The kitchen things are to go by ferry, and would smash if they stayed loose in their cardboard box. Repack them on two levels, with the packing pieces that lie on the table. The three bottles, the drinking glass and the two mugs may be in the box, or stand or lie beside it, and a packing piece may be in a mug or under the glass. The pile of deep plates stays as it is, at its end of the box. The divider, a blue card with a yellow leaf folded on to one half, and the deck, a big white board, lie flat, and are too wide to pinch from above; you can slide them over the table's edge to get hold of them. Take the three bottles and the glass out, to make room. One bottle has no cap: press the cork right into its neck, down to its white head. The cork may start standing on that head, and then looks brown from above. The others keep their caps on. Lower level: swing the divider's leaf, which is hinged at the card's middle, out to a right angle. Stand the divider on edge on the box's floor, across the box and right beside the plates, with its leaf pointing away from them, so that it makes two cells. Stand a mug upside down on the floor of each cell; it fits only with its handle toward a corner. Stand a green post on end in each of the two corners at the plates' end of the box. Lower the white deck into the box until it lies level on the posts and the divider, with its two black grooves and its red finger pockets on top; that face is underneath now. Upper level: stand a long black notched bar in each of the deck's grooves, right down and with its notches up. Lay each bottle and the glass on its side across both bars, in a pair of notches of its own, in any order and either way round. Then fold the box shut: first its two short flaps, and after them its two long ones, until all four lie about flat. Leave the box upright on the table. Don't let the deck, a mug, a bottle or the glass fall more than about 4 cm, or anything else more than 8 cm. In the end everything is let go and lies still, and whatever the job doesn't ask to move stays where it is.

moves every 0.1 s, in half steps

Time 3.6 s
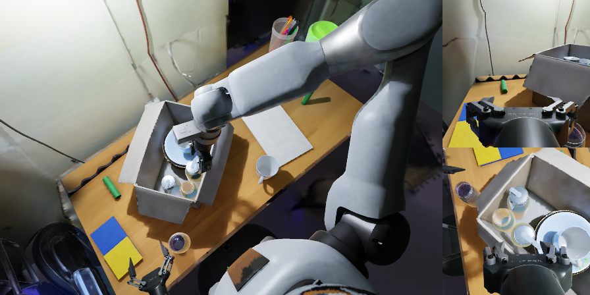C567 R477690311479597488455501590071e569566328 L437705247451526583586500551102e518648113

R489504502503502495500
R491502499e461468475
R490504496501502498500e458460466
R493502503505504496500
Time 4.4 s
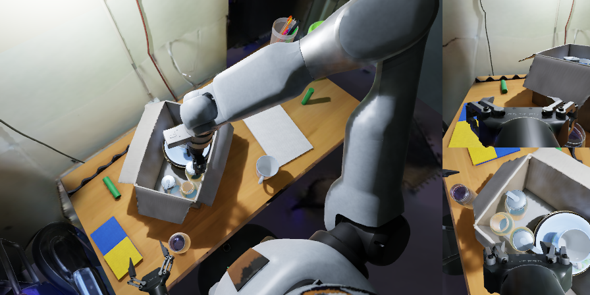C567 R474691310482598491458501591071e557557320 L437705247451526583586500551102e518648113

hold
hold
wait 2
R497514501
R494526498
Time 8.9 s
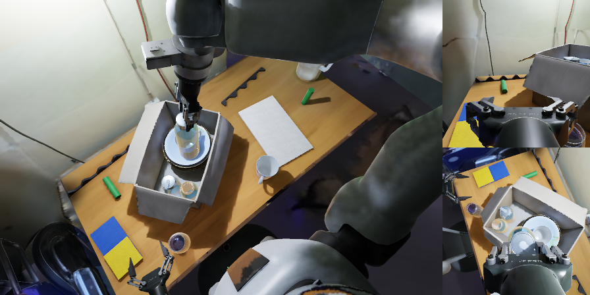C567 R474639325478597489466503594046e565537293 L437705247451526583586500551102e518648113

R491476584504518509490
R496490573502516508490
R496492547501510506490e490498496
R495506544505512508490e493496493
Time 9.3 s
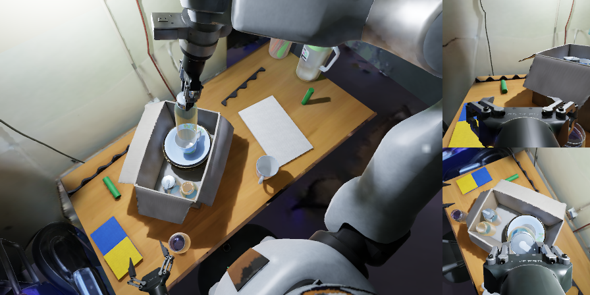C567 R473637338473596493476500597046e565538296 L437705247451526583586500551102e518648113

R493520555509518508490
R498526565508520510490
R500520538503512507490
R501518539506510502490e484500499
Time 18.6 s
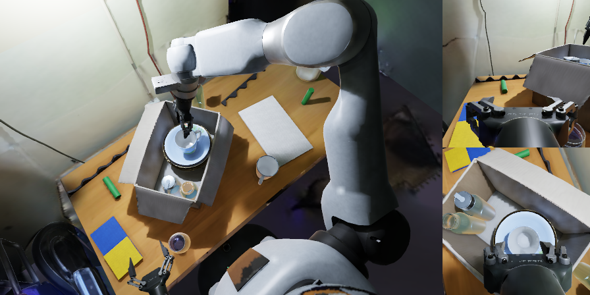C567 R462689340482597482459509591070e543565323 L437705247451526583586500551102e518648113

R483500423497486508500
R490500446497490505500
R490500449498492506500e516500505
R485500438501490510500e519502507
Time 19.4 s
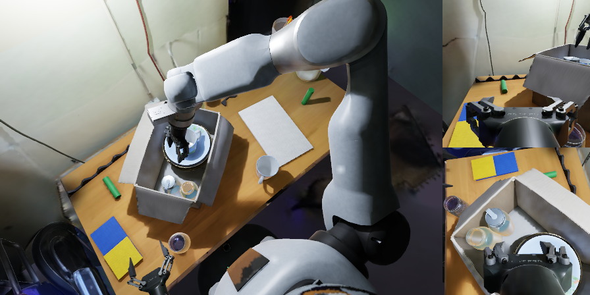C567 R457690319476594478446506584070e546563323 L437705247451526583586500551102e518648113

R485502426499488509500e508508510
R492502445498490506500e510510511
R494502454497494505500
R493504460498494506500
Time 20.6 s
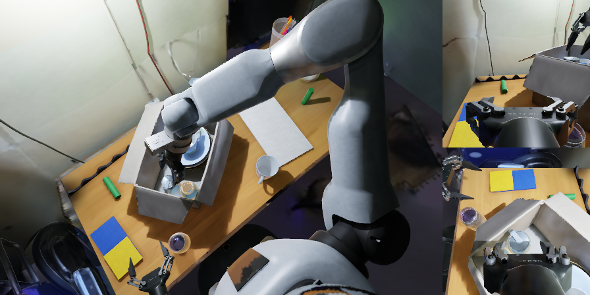C567 R453691298470592474437501578070e547566325 L437705247451526583586500551102e518648113

R497502486499498502500
R499502487
R498500492
R499500494
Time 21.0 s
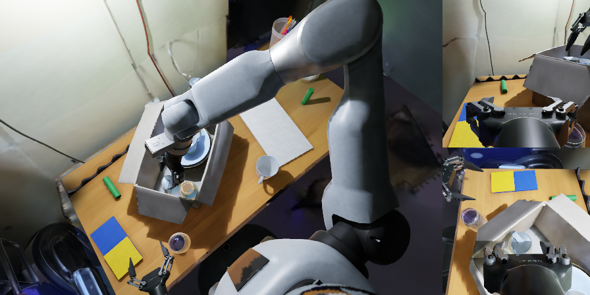C567 R453692297470592474436501577070e547566325 L437705247451526583586500551102e518648113

R498500496
R498500496
R498500496
R498500496
R498500496
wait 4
R500514500
R498528499
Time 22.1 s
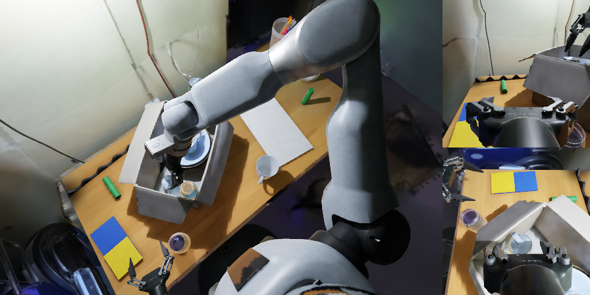C567 R452693296469591474436501577070e546567326 L437705247451526583586500551102e518648113

R501532498
R502526501
R501520503e500522514
R501516503e505520515
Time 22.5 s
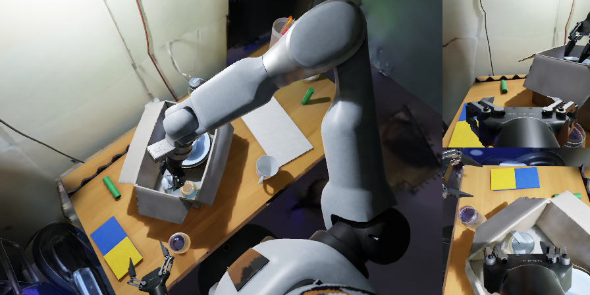C567 R452698296470592473436501577070e544571327 L437705247451526583586500551102e518648113

R502512501
R501510503
R501510503
R501512503
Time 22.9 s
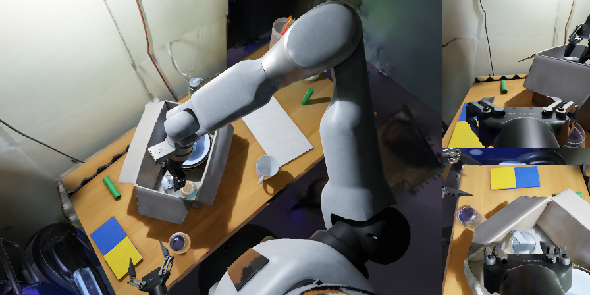C567 R452700295469591473436501577070e544573329 L437705247451526583586500551102e518648113

R501510503
R501508503
R500504504
R500502504
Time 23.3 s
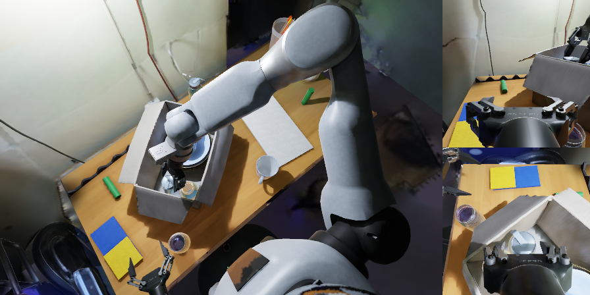C567 R452701295469591473436501577070e544573329 L437705247451526583586500551102e518648113

hold
hold
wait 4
R502500501499500502460
R502500501499500502460
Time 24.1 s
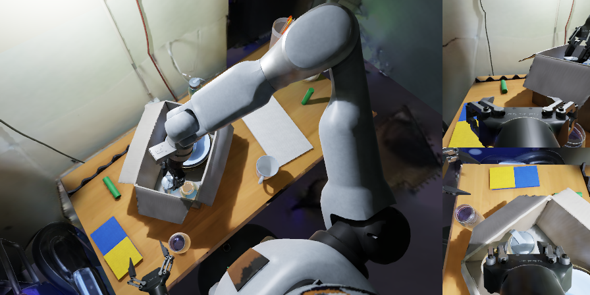C567 R452701296469591473436501577053e544573329 L437705247451526583586500551102e518648113

R503500499500500500460
R501500498500500500460
R501500498500500500460
R501500498500500500460
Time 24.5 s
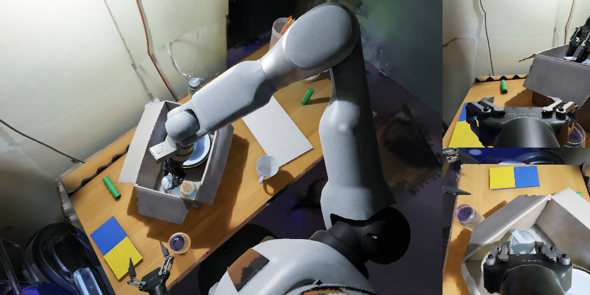C567 R452701296469591473436501577046e545573329 L437705247451526583586500551102e518648113

hold
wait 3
R502454501
R502410501
R493380503
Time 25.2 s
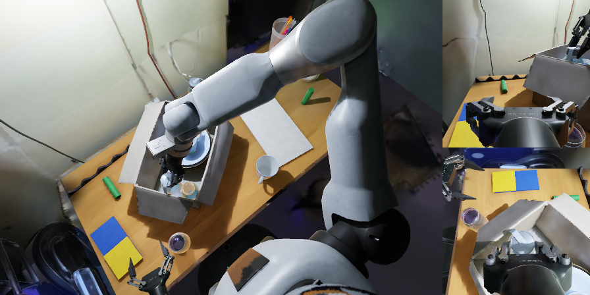C567 R453691296470591473436502577046e548568327 L437705247451526583586500551102e518648113

R493382503
R493382503
R495382504
R494382506
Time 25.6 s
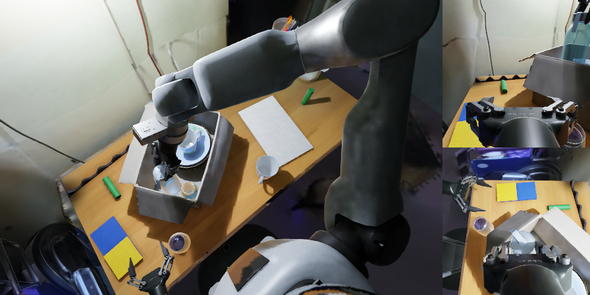C567 R453671295470591473436502577046e556559321 L437705247451526583586500551102e518648113

R492382505e526442445
R504390505497504498490e522442440
R519400507495504492490
R542442505489510484490
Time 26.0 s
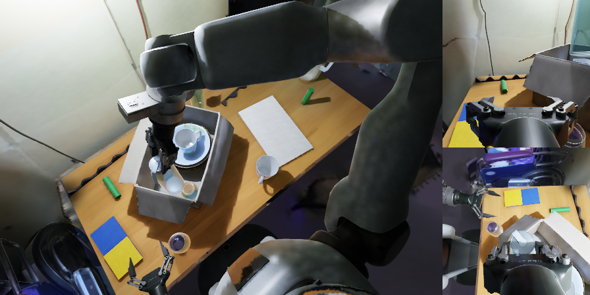C567 R458649295475592469438510578046e561548311 L437705247451526583586500551102e518648113

R554476501483512478490
R565494499480514473490e493476467
R564494500481514474490e488472459
R566502504488508478490
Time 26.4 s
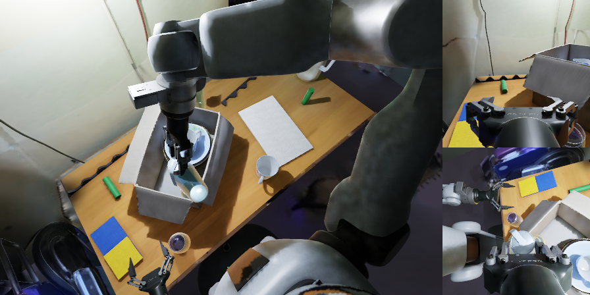C567 R472648293490590457448532579046e560545306 L437705247451526583586500551102e518648113

R565508502487506482490
R562510497486504484490e503492488
R557520496491498492490e507490485
R557532496498492499490
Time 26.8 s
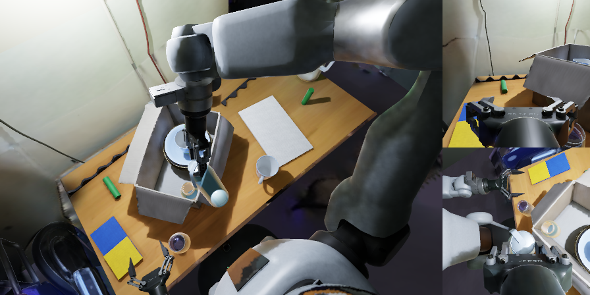C567 R485653292498587451451542577046e562544305 L437705247451526583586500551102e518648113

R561536494497490501490
R535518494497494501490
R531522496500490507490
R538538496503482514490e528502504
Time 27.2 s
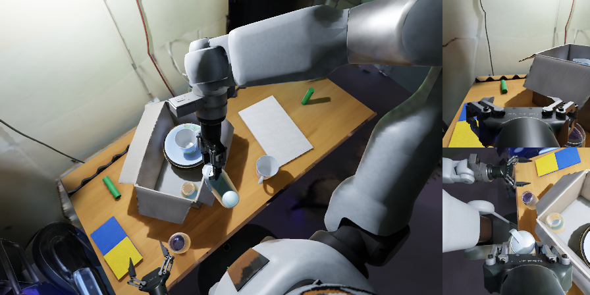C567 R494660292499587451444540572046e567545307 L437705247451526583586500551102e518648113

R548544492502482511490e531506508
R546546494504480512490
R542548494505478518490
R531536492503484514490
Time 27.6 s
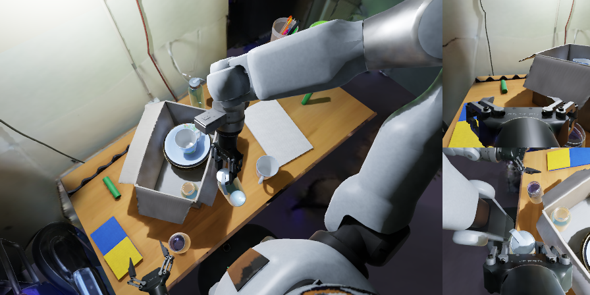C567 R503670291497589454430531564046e575548310 L437705247451526583586500551102e518648113

R533536490503482514490
R538546496507478519490
R533536493503484514490e543522518
R533536490503484514490e543526518
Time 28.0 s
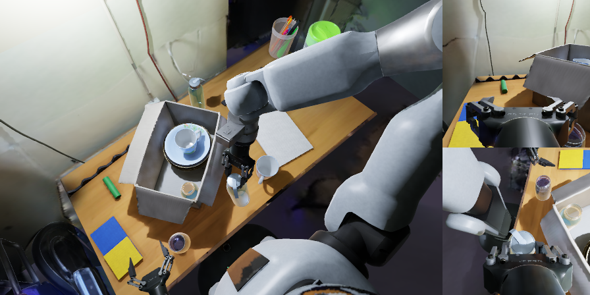C567 R510679291494590458419520555046e582551313 L437705247451526583586500551102e518648113

R535546494505478518490
R534538488501484513490
R531538489501486513490
R534546495505480515490
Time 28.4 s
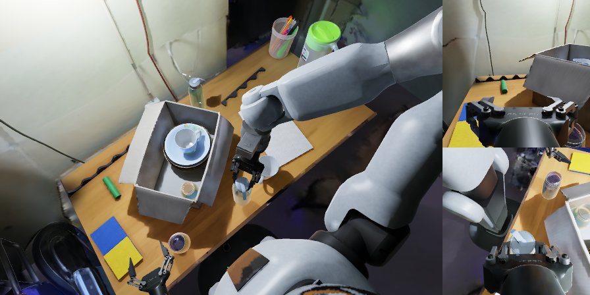C567 R516688290490591461410508543046e589556316 L437705247451526583586500551102e518648113

R534540491503484514490
R520534491502492508490e526530519
R509532494500496504490
R502530497
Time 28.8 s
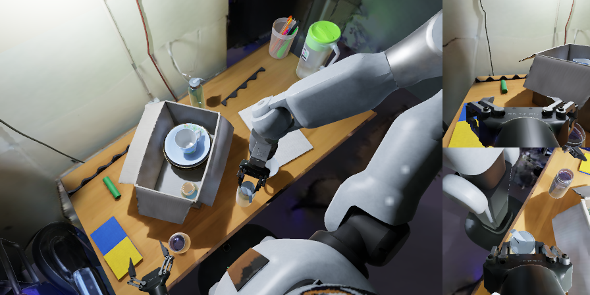C567 R520696289487591461407503537046e593561319 L437705247451526583586500551102e518648113

R504524498499498502490
R503520499
R501516498
R503512499501498503490
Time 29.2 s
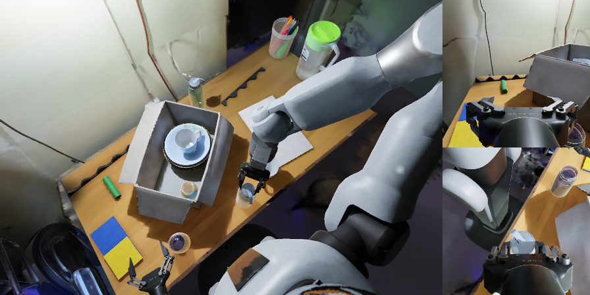C567 R521700289487591461406502535046e591563322 L437705247451526583586500551102e518648113

R502510501
R500508500
R500510500
R500510500
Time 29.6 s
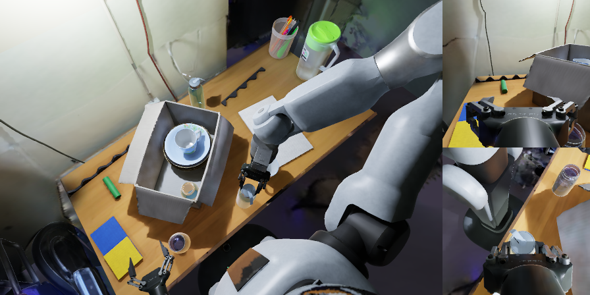C567 R522702289487591461406501535046e591564323 L437705247451526583586500551102e518648113

R500506500
hold
hold
R498500503
hold
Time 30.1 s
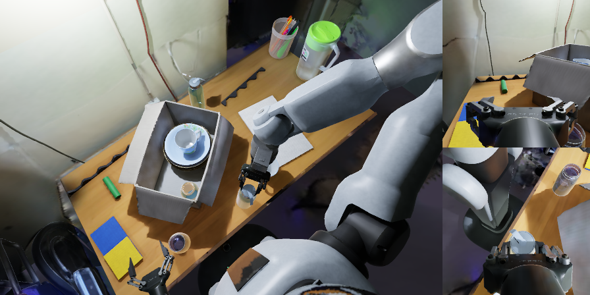C567 R522702289487591461406501535046e591564323 L437705247451526583586500551102e518648113

R499500502499500502519
R497500501499498502519
R499500502500500500517
R500500500501500498506
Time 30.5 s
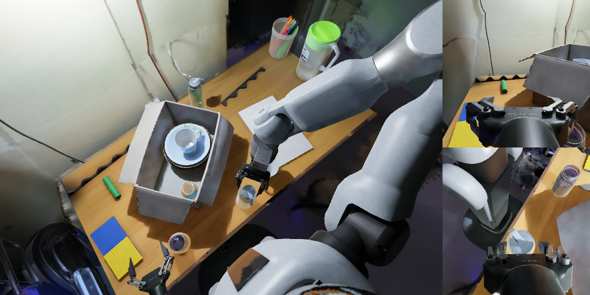C567 R521702289486591461406501535063e591565323 L437705247451526583586500551102e518648113

hold
hold
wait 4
R506464516
R513428532
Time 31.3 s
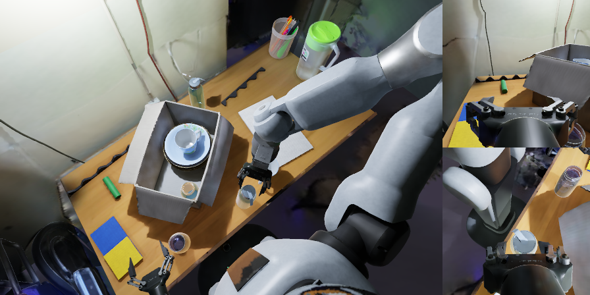C567 R523700289488591460406503534064e592563322 L437705247451526583586500551102e518648113

R498446532
R494482517e524502489
Re512508500
hold
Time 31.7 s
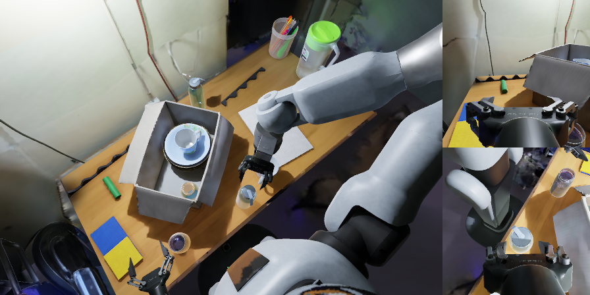C567 R523693292487591461406501534064e597562318 L437705247451526583586500551102e518648113

hold
hold
R469494499503490499506
R441488500504480498506
R433490500504476498500
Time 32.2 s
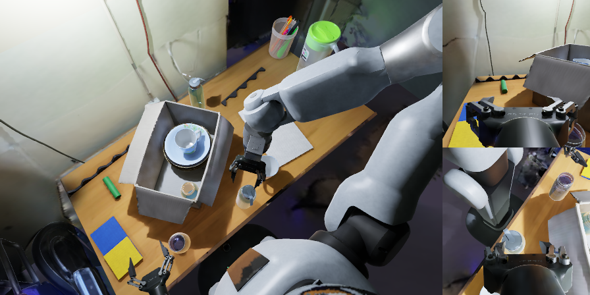C567 R517692292490592461404502528069e591560320 L437705247451526583586500551102e518648113

R432490499502474497500
R430490498502474497500
R432492499504476498500e416504513
R433494497501474498500e418512514
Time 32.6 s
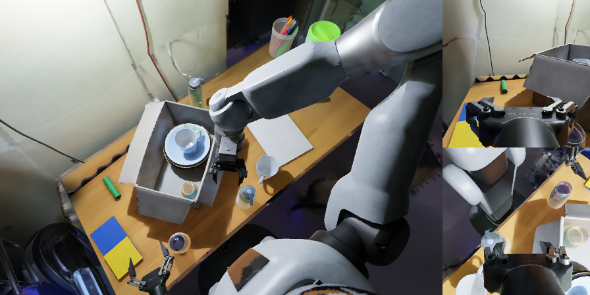C567 R503689292500593462400504508069e570559323 L437705247451526583586500551102e518648113

R428496497500472500500
R441498500500478500500
R441502500500476500500
R433506500497470501500
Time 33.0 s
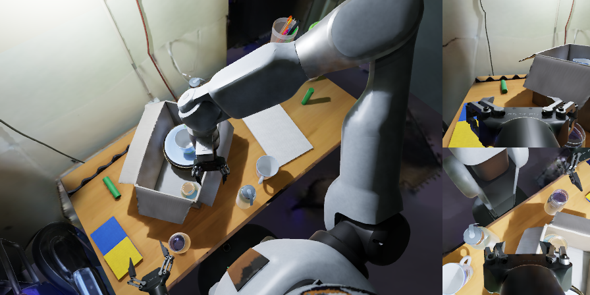C567 R490689292508592463401504489069e555562324 L437705247451526583586500551102e518648113

R452506498499478502500
R457508501499482502500e461534516
R458508499497478501500e461542520
R454508494496480502500
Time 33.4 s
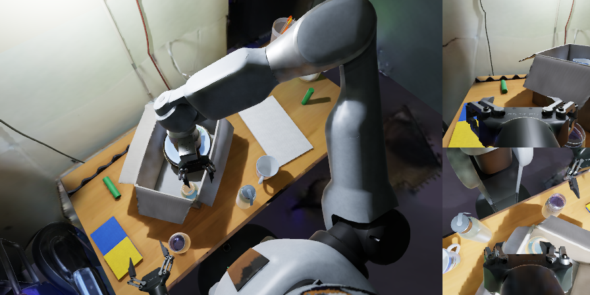C567 R483690292512592464403503475069e546567326 L437705247451526583586500551102e518648113

R472504496496488502500
R478504498497490501500
R479506499497488501500e483534515
R478506498499488502500e485538519
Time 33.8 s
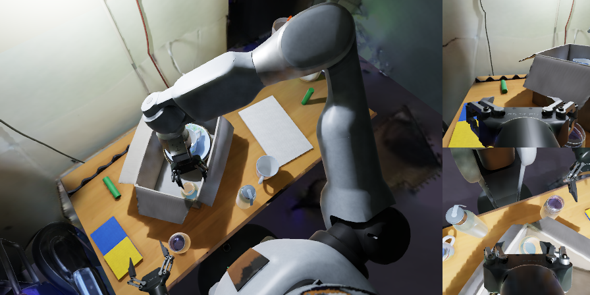C567 R477691292515592464406502465069e540572327 L437705247451526583586500551102e518648113

R481506497497492501500
R485504498497494501500
R488504497497494501500
R489504498500494500500
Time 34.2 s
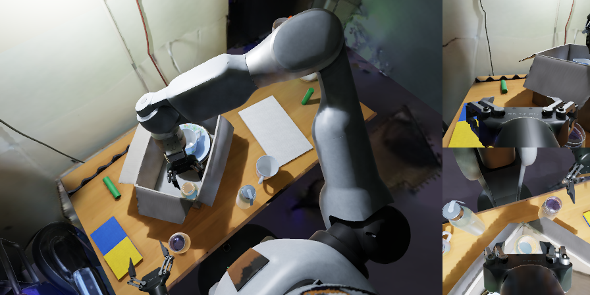C567 R474691292516592463408501461069e538576328 L437705247451526583586500551102e518648113

R489504498500494500500e495524511
R490502496497494501500e498530515
R490502496
R496502500
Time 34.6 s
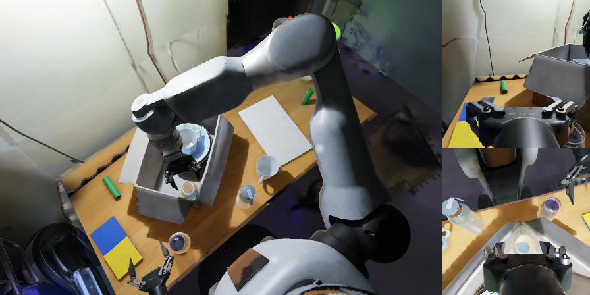C567 R473692292517591463409500458069e537579330 L437705247451526583586500551102e518648113

hold
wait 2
R495516497
R492530497
R496524495
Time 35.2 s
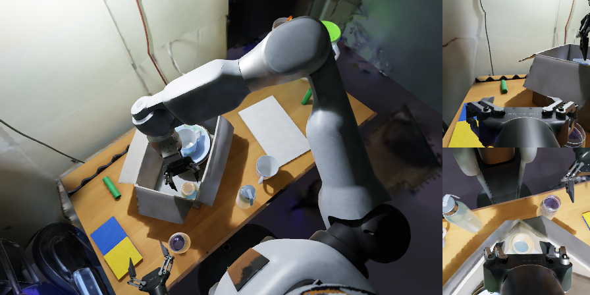C567 R471695291517591463409500458069e536581330 L437705247451526583586500551102e518648113

R501520498
R500520500e500526512
R501522498e500530514
R499516497
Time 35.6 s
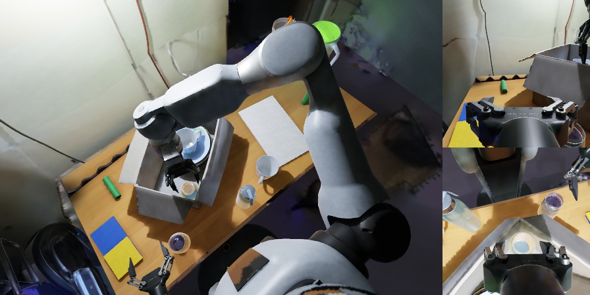C567 R472699291518591463409500458069e535585332 L437705247451526583586500551102e518648113

R500512500
R500510500
R500512500
R500514500
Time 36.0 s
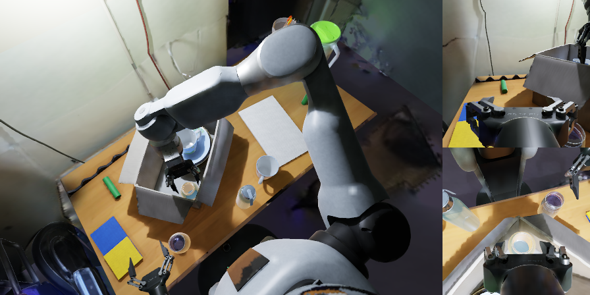C567 R471701291517591463409500458069e535587332 L437705247451526583586500551102e518648113

R502512501e502520508
R500508500e503516507
hold
hold
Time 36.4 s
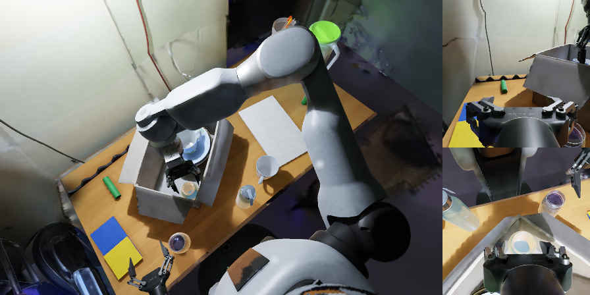C567 R472702291518591463409500458069e535589333 L437705247451526583586500551102e518648113

hold
hold
R500500500500500500460
R500500500500500500460
R500500500500500500460
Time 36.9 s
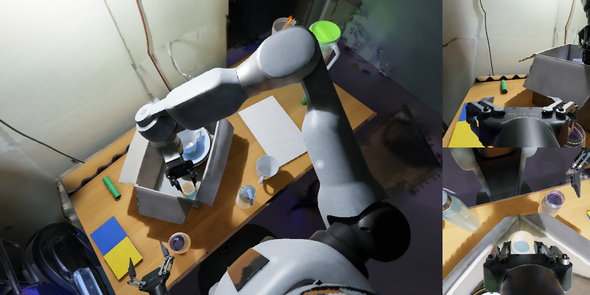C567 R471702291517591463409500458043e535589333 L437705247451526583586500551102e518648113

R500500500500500500460
R500500500500500500460
R500500500500500500460
hold
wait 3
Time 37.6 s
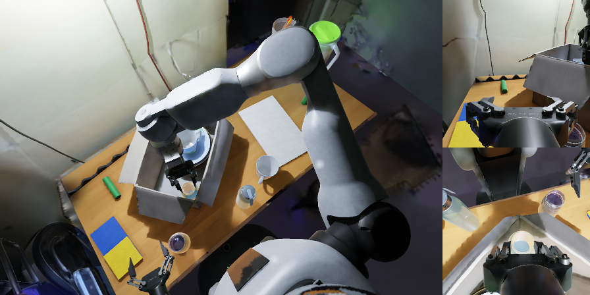C567 R471702291517591463409500458043e535588333 L437705247451526583586500551102e517648113

R500470500 L492500505496508507472
R500440500 L482500510492516512472
R499422502 L476502511490518515480e417508473
R498452503 L485502505495510508495e436500478
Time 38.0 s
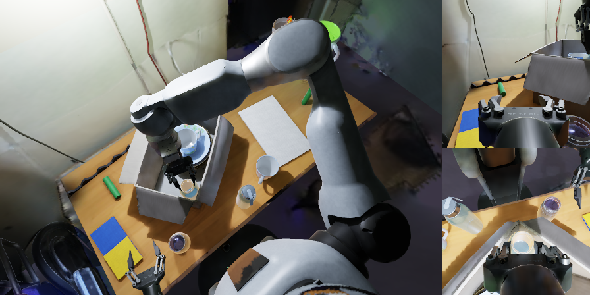C567 R472692291518591463409501458043e538584332 L434705249457527586590509542074e507650110

R498452503 L485502505495510508500
R502436501 L480502509491516513500
R496420502 L476502511490518515500
R494450501e507460481 L485502505495510508500
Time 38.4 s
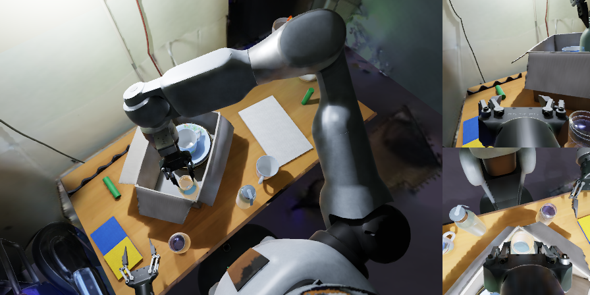C567 R472681291518591462409500458043e540578331 L431705251464528589593518532074e497651108

R496452502e505458477 L485502505494512510500
R501438503 L483504508490516512500
R497422505 L475502510490518515500
R495450504 L487502506495512508500
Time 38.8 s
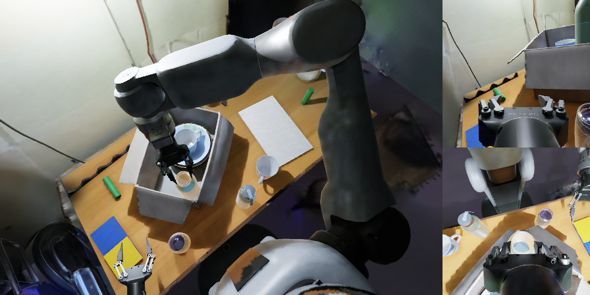C567 R472669291518591463409501458043e542571327 L428705252471531591594527521074e488652107

R495452504 L483502504495510508500
R500436500e507460474 L483502508492516512500
R493420503e512450467 L475502510490518515500
R496450507 L483504504494510510500
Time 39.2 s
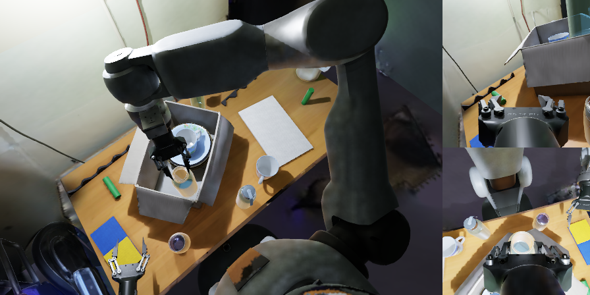C567 R472657291518591463409500458043e545565323 L424706254478533592593535509074e479652107

R510460495502504504490 L483504504494512510500
R529450481498506506490 L480506509489520514500
R526446481499506509490 L475502510490518515500
R536468473501510506490e558456473 L479504508492516512500
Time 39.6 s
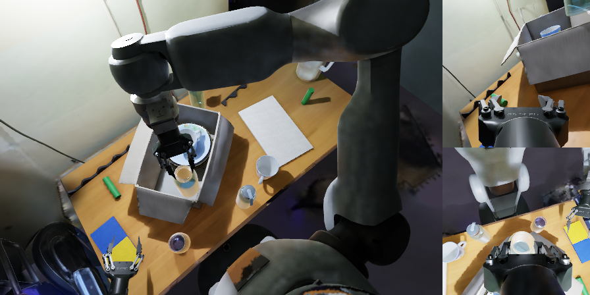C567 R476649287512591461407497463043e554560322 L421707256487537592590543496074e469651108

R553486462501512503490e564452467 L482506505490518512500
R567492462502512501490 L477502507490518515500
R543496478500508500490 L483502504495510508500
R542506479496506500490 L483504504493512507500
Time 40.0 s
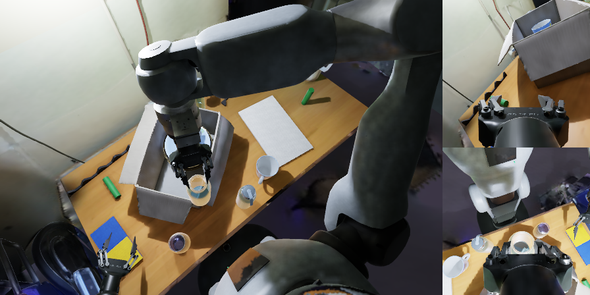C567 R486648281509591460405496469043e565554318 L419708257494542590585549483074e460649110

R554516475492508497490e547490490 L485506505491518511500
R569520473490508496490e557490489 L476502508491520513500
R561532479489506498490 L480506506490520512500
R554544482487504499490 L478504505490518512500
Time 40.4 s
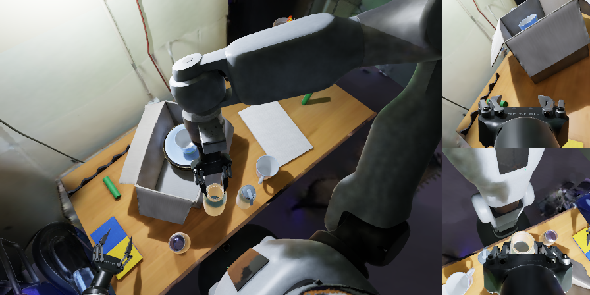C567 R497654277508588454403495475043e574554318 L415709258503548587577554467074e448646113

R552552481487502499490 L480506506490518512500
R536560478494498498490 L480506506491520513500
R518566476498494499490e476508511 L481508504490520512500
R511568476499492497490 L483512501488520511500
